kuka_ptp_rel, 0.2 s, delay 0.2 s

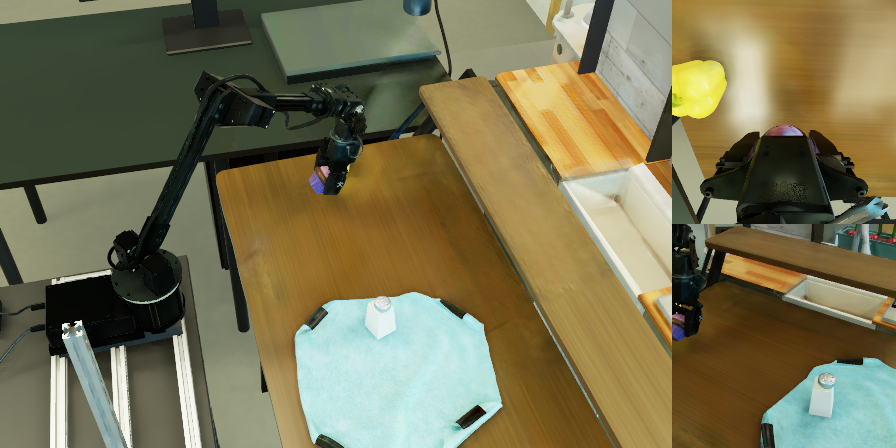R joints 32 40 -11 9 73 24, 316 218 57, -26 0 -97, 5 -100 -2, 49. Camera 76 -806 1030, 17 68 -72, 97 -24 0

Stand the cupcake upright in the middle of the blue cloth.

PTP_REL {A1 -2.54, A2 -8.09, A3 6.16, A4 -0.38, A5 -1.52, A6 -7.04}
GRIP(38.0)
